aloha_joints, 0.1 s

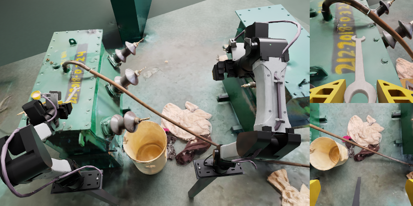R joints -12 76 98 -84 -5 -10, 270 -352 309, 47 -1 -88, 0 -100 1, 94. L joints 26 77 25 21 33 17, 347 383 110, 89 -16 -43, -17 -99 1, 34. Camera -193 -22 836, 56 -4 -83, -9 -100 -2
[0.462, 1.344, 0.435, 0.375, 0.572, 0.291, 0.36, -0.205, 1.322, 1.705, -1.470, -0.080, -0.179, 1.00]

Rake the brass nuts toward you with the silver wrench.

[0.549, 1.552, 0.676, 0.360, 0.575, 0.279, 0.24, -0.205, 1.322, 1.705, -1.470, -0.080, -0.179, 1.00]
